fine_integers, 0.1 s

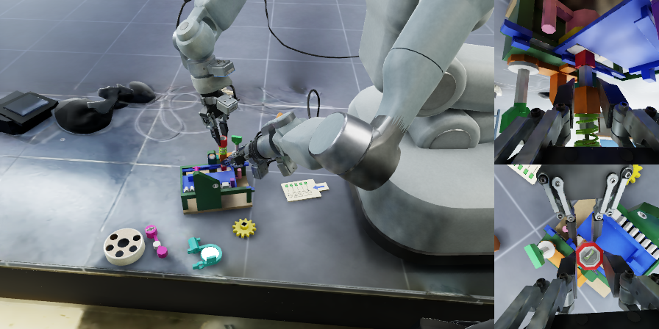R 426 -49 179, -18 16 -97, 62 79 2, 27. L 418 -43 106, 60 -47 -65, 62 79 0, 23. Camera 368 863 873, -1 -76 -65, -100 2 0
42566,-4863,17904,-9471,-27534,-1387,2682,41813,-4307,10568,7480,21735,-3450,2325

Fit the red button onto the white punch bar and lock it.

42464,-5040,17509,-9480,-27523,-1345,0,41785,-4289,10542,7485,21739,-3448,1924
